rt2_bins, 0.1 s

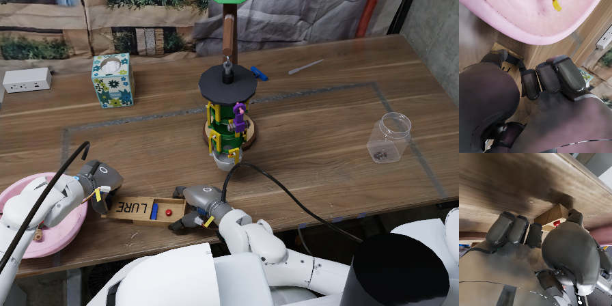R 398 203 10, 10 41 -91, -97 25 0, 69, tips -89 -112 234, -89 -199 235, -35 -137 137, -14 -139 133, 0 -145 126. L 444 383 41, 10 36 -93, 97 -26 0, 21, tips -78 143 214, -77 175 215, -43 145 119, -22 148 117, -5 154 112. Camera -173 166 968, 61 -11 -78, -17 -99 0

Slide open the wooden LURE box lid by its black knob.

0 128 128 128 128 128 128 119 128 128 128 128 128 128 128 128 128 128 128 128 128 128 128 128 131 128 128 128 128 254 128 128 128 128 128 128 128 128 128 128 128 128 128 128 128
